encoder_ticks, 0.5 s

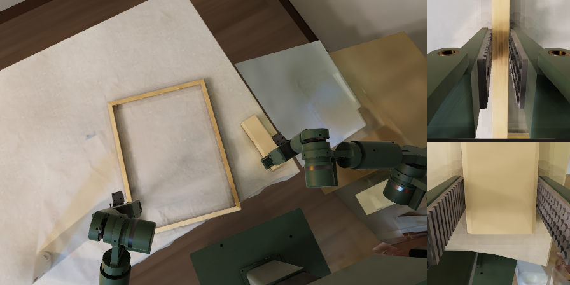R joints 141 -101 28 83 36 -110 -118, 392 -114 25, 12 2 -99, 15 -99 0, 50. L joints -101 -90 123 -122 -1 121 -27, 417 337 27, 21 -3 -98, -13 -99 0, 12. Camera 230 155 1061, 26 -11 -96, -38 -92 0
3647,894,2364,2990,2453,800,710,50,895,1022,3444,658,2037,3426,1745,12

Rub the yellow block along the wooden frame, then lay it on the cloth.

3645,895,2362,2988,2452,803,709,61,895,1022,3444,658,2037,3426,1745,43
